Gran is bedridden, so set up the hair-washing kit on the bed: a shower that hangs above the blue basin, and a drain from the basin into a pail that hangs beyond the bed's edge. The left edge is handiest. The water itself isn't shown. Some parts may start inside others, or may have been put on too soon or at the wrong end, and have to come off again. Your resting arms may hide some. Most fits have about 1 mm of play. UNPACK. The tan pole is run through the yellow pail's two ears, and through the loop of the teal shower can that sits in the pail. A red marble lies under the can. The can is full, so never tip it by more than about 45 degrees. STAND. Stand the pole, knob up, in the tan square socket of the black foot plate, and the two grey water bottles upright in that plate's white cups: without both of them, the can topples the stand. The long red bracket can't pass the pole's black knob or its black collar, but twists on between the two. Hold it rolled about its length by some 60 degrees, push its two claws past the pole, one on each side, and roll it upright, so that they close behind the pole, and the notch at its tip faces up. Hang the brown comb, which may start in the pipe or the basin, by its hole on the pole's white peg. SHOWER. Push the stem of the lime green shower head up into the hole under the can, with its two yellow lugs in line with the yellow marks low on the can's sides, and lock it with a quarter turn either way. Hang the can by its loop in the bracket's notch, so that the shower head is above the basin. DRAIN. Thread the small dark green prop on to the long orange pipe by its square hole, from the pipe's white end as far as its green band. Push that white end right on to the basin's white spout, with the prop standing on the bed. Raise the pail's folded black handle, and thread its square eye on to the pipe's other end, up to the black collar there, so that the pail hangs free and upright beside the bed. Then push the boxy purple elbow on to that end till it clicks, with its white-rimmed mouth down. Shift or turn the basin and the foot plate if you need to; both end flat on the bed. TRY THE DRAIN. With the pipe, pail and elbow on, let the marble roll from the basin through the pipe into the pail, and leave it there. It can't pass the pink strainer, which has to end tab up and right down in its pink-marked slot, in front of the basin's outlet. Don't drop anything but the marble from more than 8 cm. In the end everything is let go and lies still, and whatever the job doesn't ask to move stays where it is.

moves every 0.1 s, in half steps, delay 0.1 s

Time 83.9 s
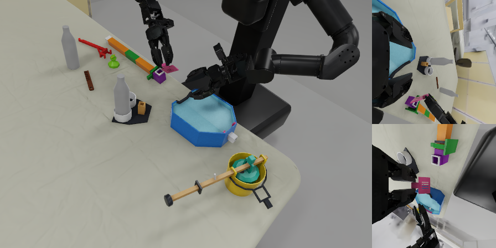C546 R498678505534571439577441474022e476605620 L520680469414549484482500598081e650613457

R534494466492488506490 L551506501500496500500
R541494456489484509490 L561504499500494500500
R556490449485480508490 L577512503500494497500
R536492468490488505490 L551508504
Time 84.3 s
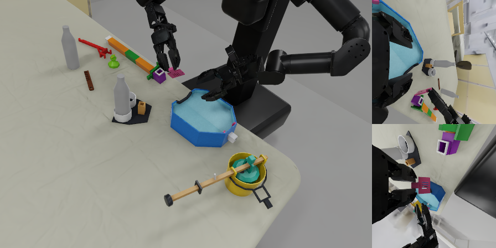C546 R506677497537569437582444487022e476610615 L531681469415549481478500598081e655605456

R536492468492488506490 L551512504503494497500
R540494458489484509490 L564510497501490499500
R555490450485482508490 L578516499501492496500
R536494468490488505490 L557514501501496496500
